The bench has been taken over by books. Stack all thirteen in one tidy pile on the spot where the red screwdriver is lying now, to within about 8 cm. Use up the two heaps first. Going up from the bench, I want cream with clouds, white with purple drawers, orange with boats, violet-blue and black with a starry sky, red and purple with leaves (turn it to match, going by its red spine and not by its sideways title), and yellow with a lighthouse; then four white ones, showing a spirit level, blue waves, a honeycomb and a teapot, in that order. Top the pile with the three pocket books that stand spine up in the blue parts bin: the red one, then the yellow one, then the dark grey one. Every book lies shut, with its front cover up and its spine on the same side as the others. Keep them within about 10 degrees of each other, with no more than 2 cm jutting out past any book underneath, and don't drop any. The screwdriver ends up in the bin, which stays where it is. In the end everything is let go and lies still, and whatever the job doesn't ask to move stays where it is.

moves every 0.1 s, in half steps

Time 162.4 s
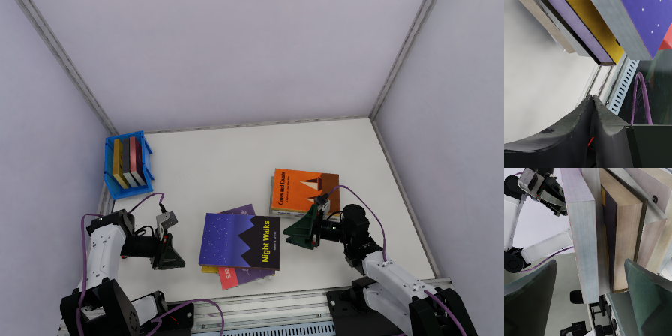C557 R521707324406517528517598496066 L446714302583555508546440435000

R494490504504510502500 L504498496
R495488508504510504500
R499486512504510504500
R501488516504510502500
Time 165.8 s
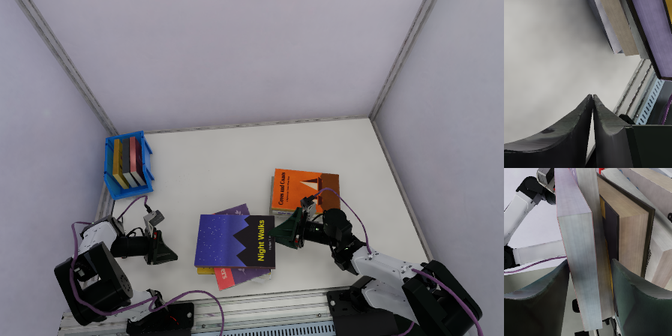C557 R509707325407517532516598494037 L435727311582553523555438444000

R498462504511500519476
R502472500505500516467
R504472498505500516475
R504470498505500516475
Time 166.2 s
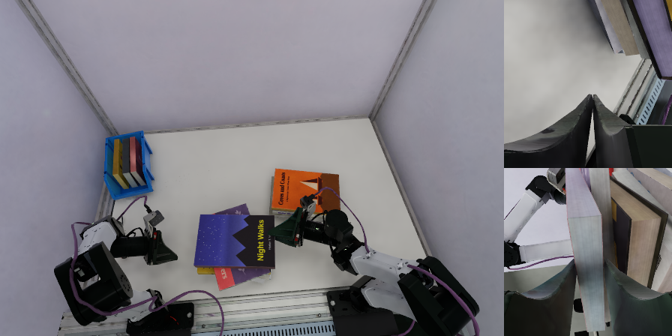C557 R509706325406513532512599496026 L435727311582553523556438444000

R502472498503500514475
R502460498503500510490
R502448500501500508490
R502450500501502508490
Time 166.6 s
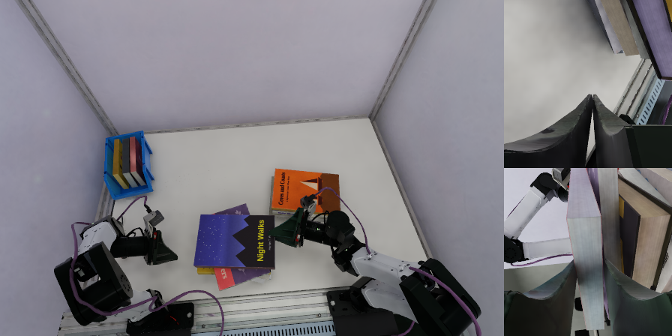C557 R509704324406511531510599497025 L435727311582553523556438444000

R502444504501502508490
R500446506499502508490
R499442510499502508490
R499446508501502508490
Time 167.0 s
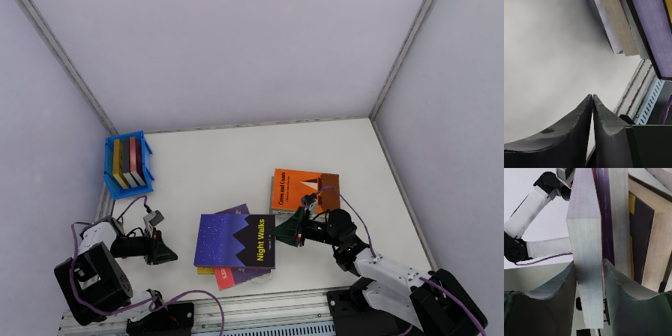C557 R509701324406512531511599496024 L435727311582553523555438444000

R499444508503502508490
R499440508505502510490
R497436508505502510490
R497432508507502511490
